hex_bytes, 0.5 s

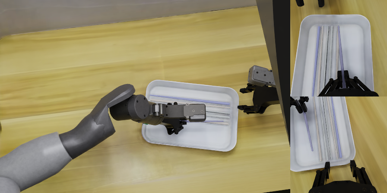R 283 1007 250, -60 79 9, 21 4 98, 44. L 111 1031 191, 59 81 3, -1 4 -100, 6. Camera 1100, 0 97 25, 100 0 0

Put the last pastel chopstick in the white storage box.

7F588E6577D586A7FE6098A780E8907AF7F88B7FFF
